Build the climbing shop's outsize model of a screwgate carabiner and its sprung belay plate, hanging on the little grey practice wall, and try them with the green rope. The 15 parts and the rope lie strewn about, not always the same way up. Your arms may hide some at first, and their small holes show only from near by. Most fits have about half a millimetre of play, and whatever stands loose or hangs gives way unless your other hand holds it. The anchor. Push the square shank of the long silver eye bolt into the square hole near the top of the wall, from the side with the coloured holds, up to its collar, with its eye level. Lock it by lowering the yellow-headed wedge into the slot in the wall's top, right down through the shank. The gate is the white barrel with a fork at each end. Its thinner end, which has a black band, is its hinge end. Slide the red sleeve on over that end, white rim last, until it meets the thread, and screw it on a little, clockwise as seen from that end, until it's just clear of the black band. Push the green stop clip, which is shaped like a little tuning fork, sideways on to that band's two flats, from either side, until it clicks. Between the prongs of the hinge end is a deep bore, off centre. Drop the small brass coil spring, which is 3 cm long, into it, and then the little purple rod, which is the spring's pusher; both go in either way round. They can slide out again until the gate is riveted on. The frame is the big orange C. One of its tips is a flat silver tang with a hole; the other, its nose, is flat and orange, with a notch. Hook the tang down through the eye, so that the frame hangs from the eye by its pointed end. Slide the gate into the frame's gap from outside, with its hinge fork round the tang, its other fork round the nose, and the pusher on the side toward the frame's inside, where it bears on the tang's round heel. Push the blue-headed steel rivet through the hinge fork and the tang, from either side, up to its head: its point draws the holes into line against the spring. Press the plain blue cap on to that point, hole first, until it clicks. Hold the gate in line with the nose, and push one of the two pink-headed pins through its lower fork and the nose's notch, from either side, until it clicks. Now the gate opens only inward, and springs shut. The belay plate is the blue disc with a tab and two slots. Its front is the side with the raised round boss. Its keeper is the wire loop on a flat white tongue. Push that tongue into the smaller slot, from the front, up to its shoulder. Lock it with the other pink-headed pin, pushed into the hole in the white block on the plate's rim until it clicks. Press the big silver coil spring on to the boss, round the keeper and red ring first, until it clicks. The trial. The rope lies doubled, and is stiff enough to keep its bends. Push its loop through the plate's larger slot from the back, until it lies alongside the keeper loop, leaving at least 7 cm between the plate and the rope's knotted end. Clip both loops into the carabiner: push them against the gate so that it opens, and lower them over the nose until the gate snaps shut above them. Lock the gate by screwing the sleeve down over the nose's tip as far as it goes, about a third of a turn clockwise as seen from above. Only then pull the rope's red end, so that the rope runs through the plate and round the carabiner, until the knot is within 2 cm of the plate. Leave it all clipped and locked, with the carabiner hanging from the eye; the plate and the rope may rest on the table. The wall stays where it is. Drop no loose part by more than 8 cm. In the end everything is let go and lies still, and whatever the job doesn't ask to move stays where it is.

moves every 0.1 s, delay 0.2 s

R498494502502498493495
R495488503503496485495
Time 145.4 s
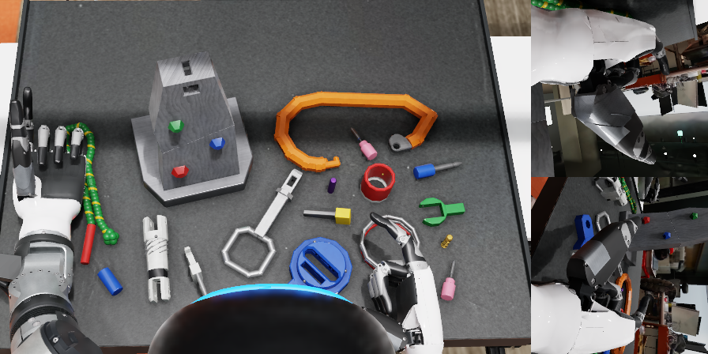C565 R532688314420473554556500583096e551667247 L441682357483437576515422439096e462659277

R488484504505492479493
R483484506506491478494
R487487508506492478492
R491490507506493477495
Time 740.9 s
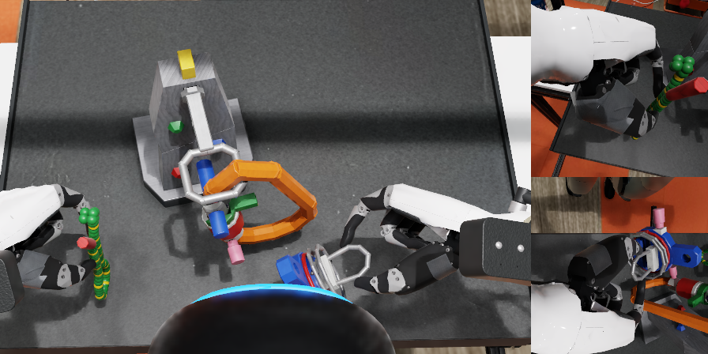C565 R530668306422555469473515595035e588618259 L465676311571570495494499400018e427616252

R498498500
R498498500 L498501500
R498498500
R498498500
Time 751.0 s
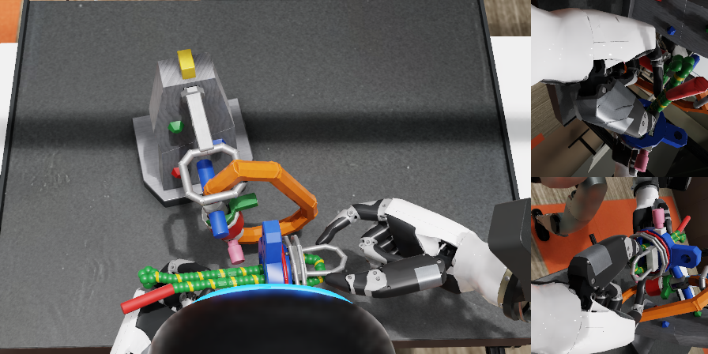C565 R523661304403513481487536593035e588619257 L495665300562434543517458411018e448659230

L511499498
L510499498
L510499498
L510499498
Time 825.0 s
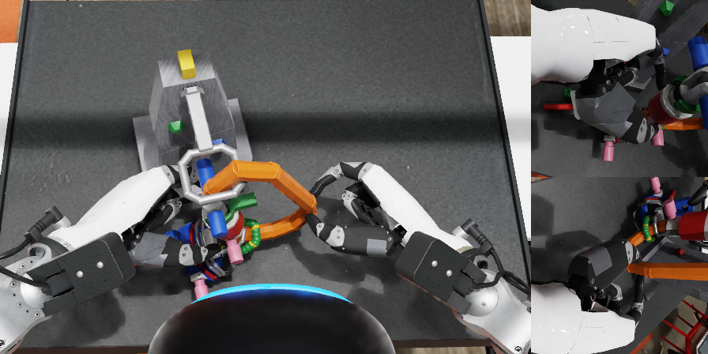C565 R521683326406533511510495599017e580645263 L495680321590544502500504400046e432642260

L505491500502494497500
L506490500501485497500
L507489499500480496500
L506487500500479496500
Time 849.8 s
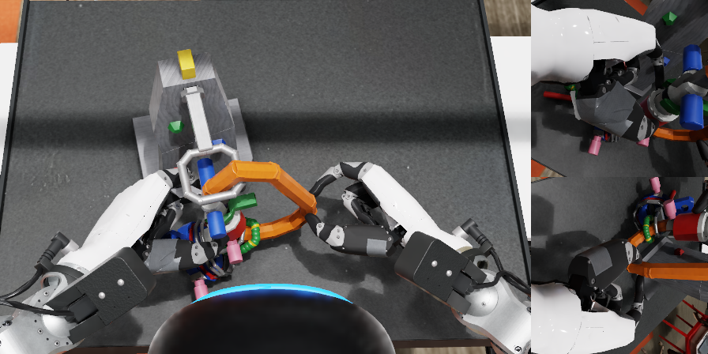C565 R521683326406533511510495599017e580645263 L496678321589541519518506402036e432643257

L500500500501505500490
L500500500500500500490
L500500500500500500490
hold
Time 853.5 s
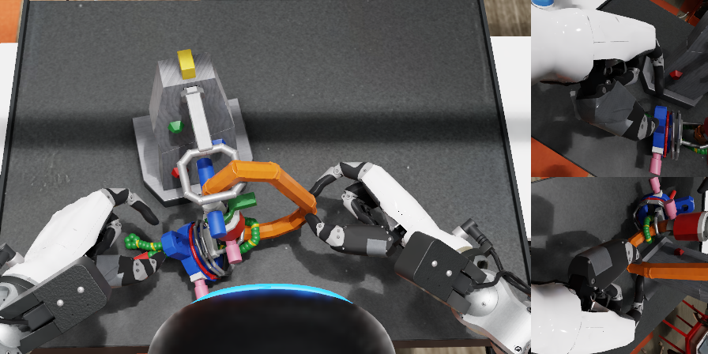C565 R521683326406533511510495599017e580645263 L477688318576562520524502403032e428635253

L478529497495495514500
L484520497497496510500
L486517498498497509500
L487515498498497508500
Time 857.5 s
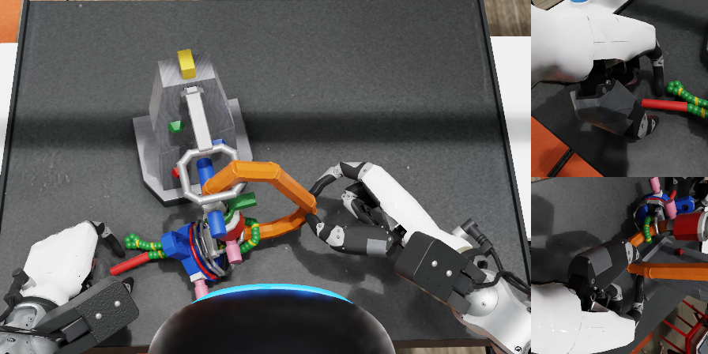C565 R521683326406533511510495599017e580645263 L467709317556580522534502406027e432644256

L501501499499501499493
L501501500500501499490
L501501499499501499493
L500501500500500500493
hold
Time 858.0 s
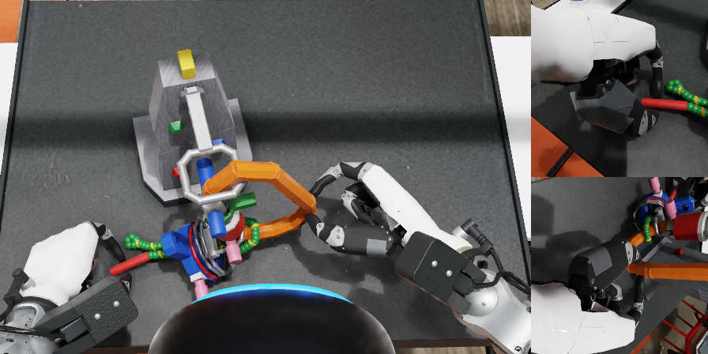C565 R521683326406533511510495599017e580645263 L468710317556580522533502406012e432644256

L500501500500500500495
L500501500500500500495
L500501499500500500495
hold
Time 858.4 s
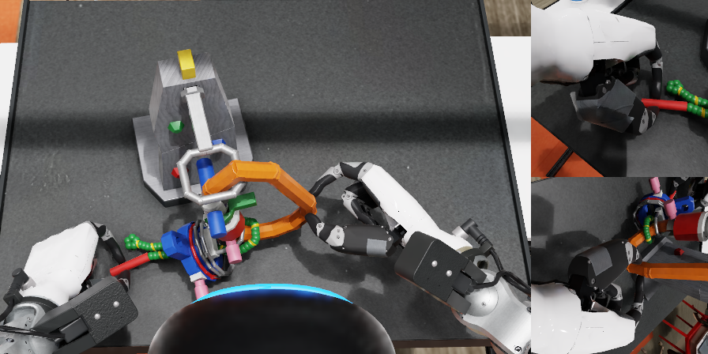C565 R521683326406533511510495599017e580645263 L468710317556580521533502406009e432644256

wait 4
L498499499
L495498498
L494498498
L493497499
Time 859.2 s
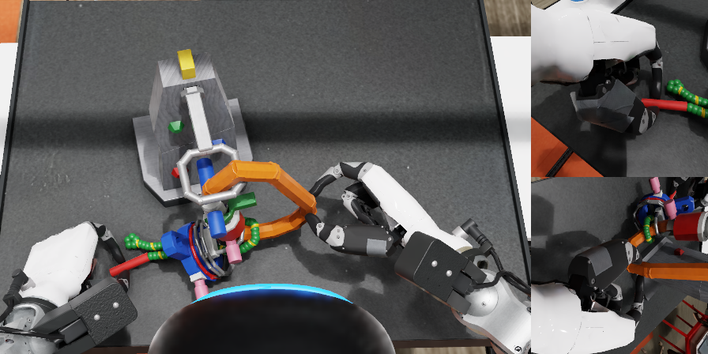C565 R521683326406533511510495599017e580645263 L467710317556580521533502406009e432644256

L493497500
L492497500
L491498500
L489498500
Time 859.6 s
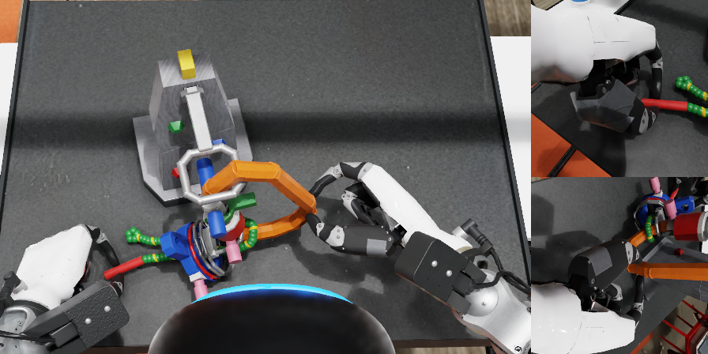C565 R521683326406533511510495599017e580645263 L466709316557580521532502405009e431643255

L489499500
L488499500
L488499499
L487499500
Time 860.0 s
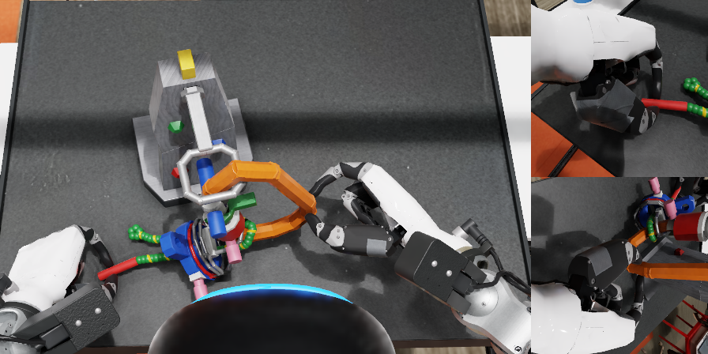C565 R521683326406533511510495599017e580645263 L464708316558579521531502405009e431641254

L487500500
L486500500
L486500499
L485500499
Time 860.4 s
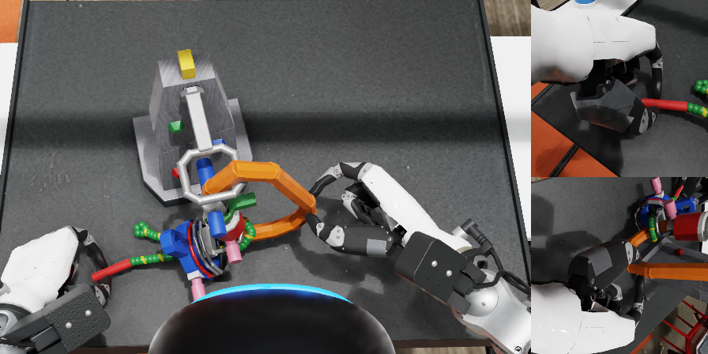C565 R521683326406533511510495599017e580645263 L463708315558579521531502405009e430640253

L484501499499498502495
L484501500499497502495
L485500500
L487499500
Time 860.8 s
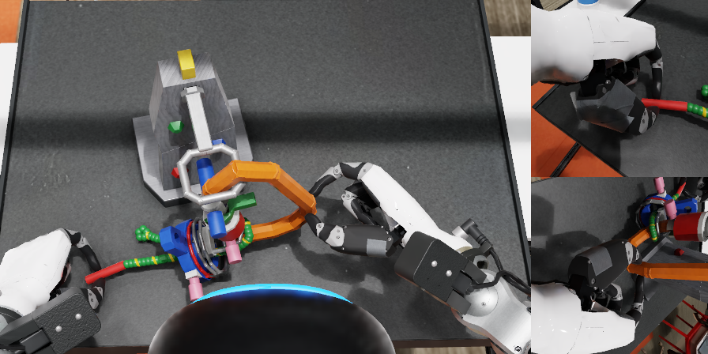C565 R521683326406533511510495599017e580645263 L459708314557579521532502405009e430639253

L488499500
L486499500
L485499500
L486499500
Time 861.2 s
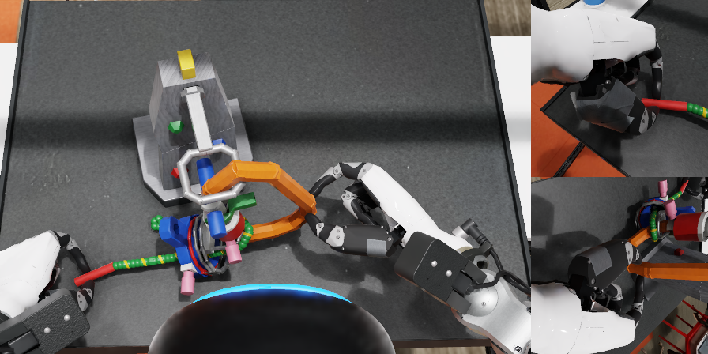C565 R521683326406533511510495599017e580645263 L458708314558579521532502405009e429638252

L485500500
L484500499
L484500500
L483500500
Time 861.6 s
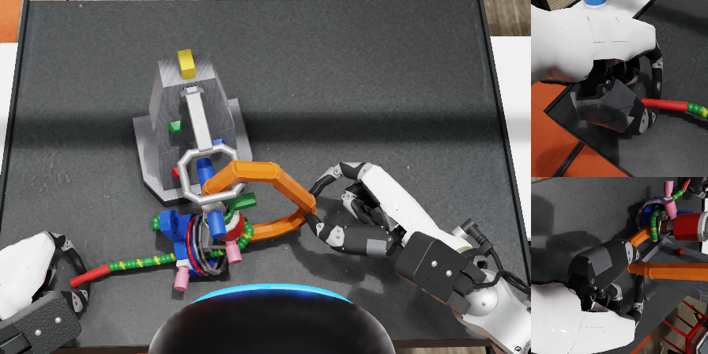C565 R521683326406533511510495599017e580645263 L456707313559578520531502405009e429637252

L483500499
L485500499
L488500501
L488501501499498502495
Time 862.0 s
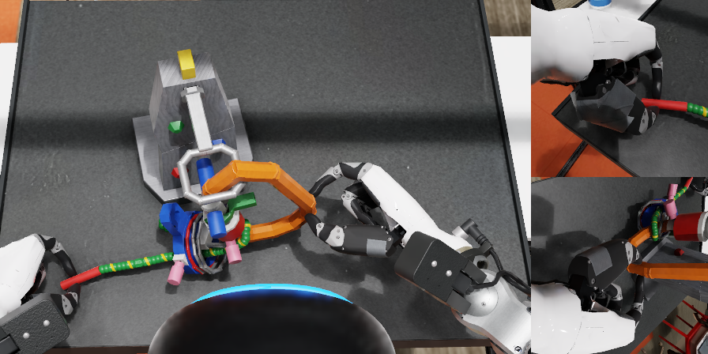C565 R521683326406533511510495599017e580645263 L454707312559578520531502405009e429637251

L489501501499497502495
L489501501499497502495
L489500501500497502495
L489500501500497502495
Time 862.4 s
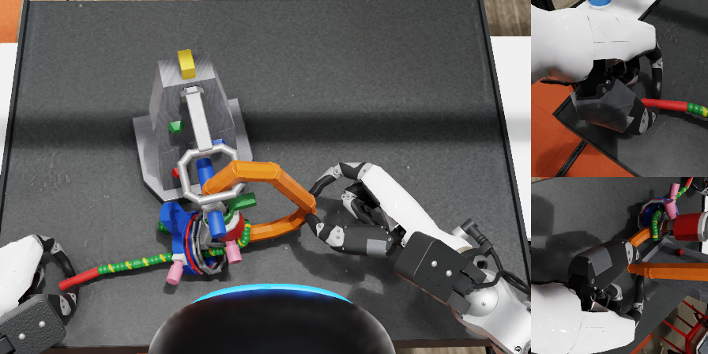C565 R521683326406533511510495599017e580645263 L454707312559578520530501405009e429636251

L489500502500497502495
L489501502500497502495
L489501502499497503495
L490501502499497503495
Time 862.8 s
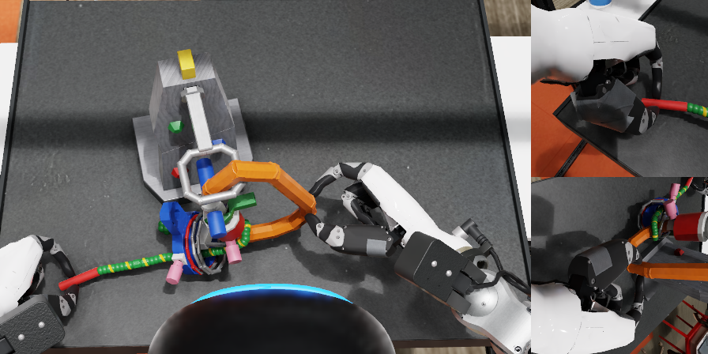C565 R521683326406533511510495599017e580645263 L454707312560578520531501405009e429636251

L490501501499498502495
L491500501
L493499501
L493500501
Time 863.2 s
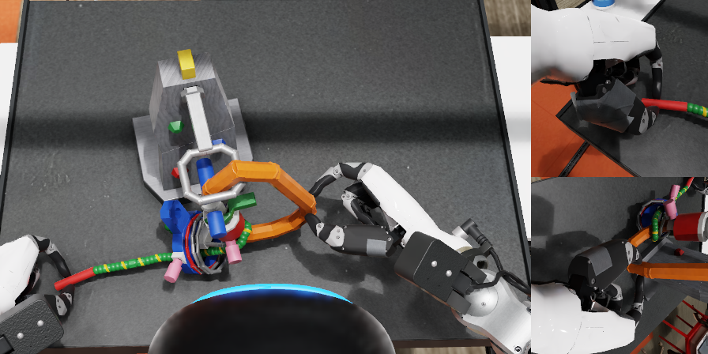C565 R521683326406533511510495599017e580645263 L452708312558579520531501405009e429636251

L493500501
L493500501
L494499501
L493500501
L492500501
L492500501
L494500501
L494500501
L493500501
L493500501
L493500501
L491500501
L488500500
L487500500
L487500500
L485500500500497502496
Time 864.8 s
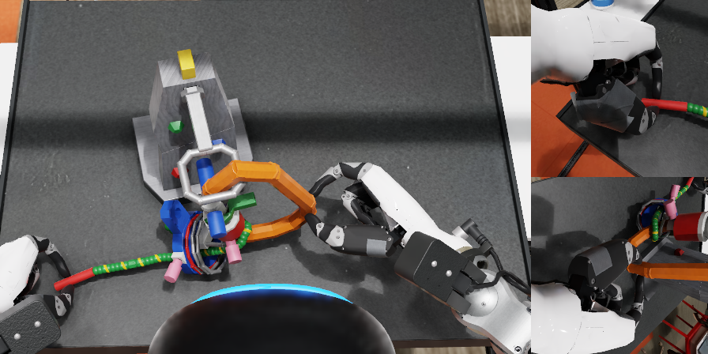C565 R521683326406533511510495599017e580645263 L452708312559578520531501405009e429636251

L485500500500497502496
L485499500500497502496
L484500500500497502496
L485501500499497502496
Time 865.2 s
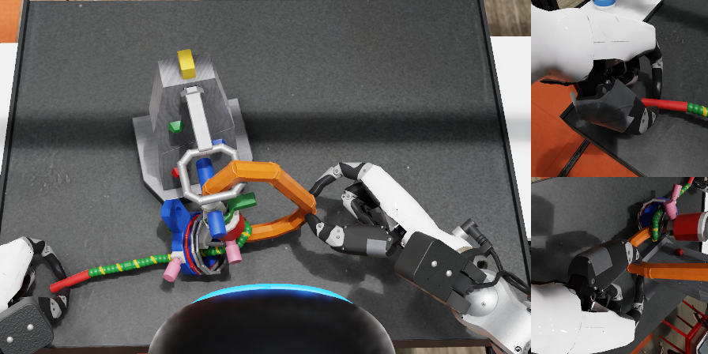C565 R521683326406533511510495599017e580645263 L451707312560578520530501405009e428636251

L486501501499497503496
L488501501499497503496
L488501501499497503496
L488501501499497502496
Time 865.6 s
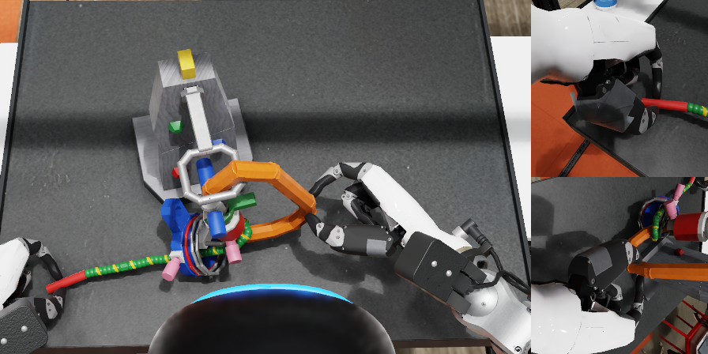C565 R521683326406533511510495599017e580645263 L450707311560578520530501405009e428636251

L488500501499497502496
L488500502500497503496
L488500502500496503496
L488501502500497503496
L489501501499497503496
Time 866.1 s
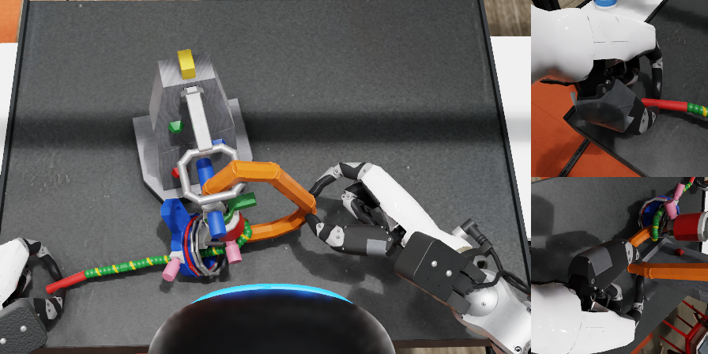C565 R521683326406533511510495599017e580645263 L450707311560578520530501405009e428636251

L489501501499497503496
L489501501499497502496
L488501501499497502496
L489501501499497502496
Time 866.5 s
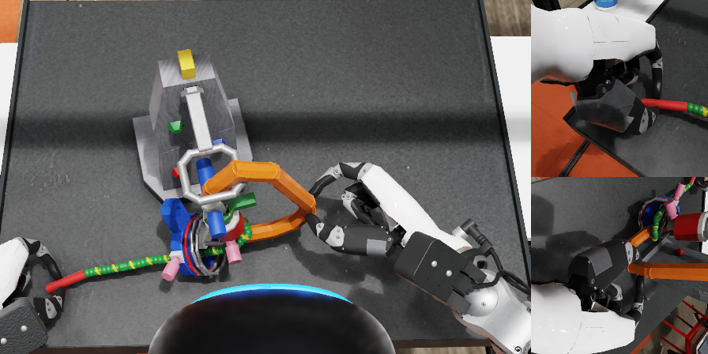C565 R521683326406533511510495599017e580645263 L450707311560578520530501405009e428636251

L489501501500497503496
L489501501500497503496
L489501502500497503496
L489501501499497502496
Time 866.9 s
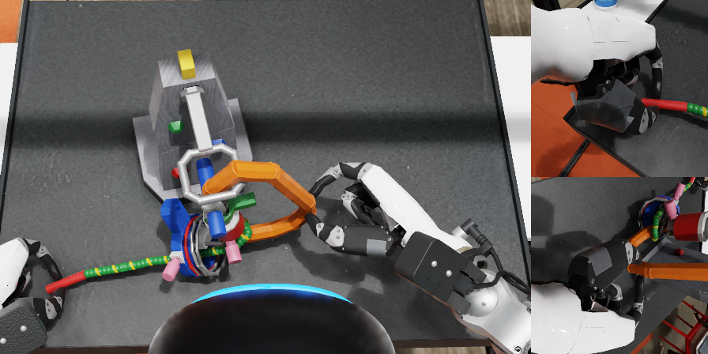C565 R521683326406533511510495599017e580645263 L450707311560578520530502405009e428636251

L489501501499497502496
L489501501499497502496
L489501501499497503496
L489501501499497503496
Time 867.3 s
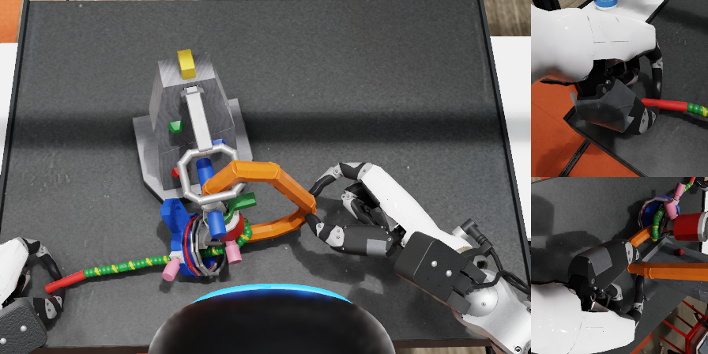C565 R521683326406533511510495599017e580645263 L450707311560578520530501405009e428636251

L490501501500497502496
L491501501500497502496
L490501501500497502496
L490501501499497502496
